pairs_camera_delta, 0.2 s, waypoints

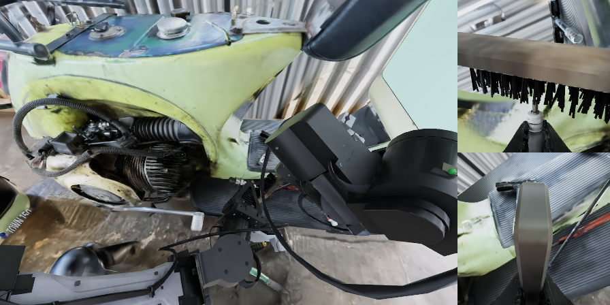R 142 26 382, 9 -11 99, 80 60 0, 11. L 45 80 427, 30 -70 65, -40 53 75, 11. Camera 553, 0 -61 -79

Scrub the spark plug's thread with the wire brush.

R: position x=-2 y=-1 z=+0 rotation rx=+0.4 ry=-0.2 rz=+0.8 grip=-11 | L: position x=-14 y=+17 z=+21 rotation rx=-2.0 ry=-5.9 rz=+3.8 grip=-11
